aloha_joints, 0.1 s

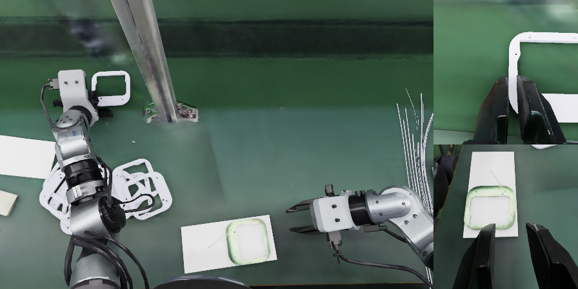R joints -92 -101 110 -12 55 -29 63, 175 -146 111, -14 77 -63, 99 15 -3, 25. L joints -66 23 35 53 23 38 -21, 448 287 6, 76 8 -65, 10 -99 0, 7. Camera 151 13 700, 26 -3 -97, 3 -100 3
[-1.156, 0.409, 0.610, 0.927, 0.398, 0.663, -0.369, 0.09, -1.603, -1.762, 1.924, -0.217, 0.962, -0.507, 1.095, 0.31]

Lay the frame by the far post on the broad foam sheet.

[-1.162, 0.401, 0.567, 0.718, 0.428, 0.871, -0.444, 0.00, -1.603, -1.762, 1.924, -0.217, 0.962, -0.507, 1.095, 0.32]
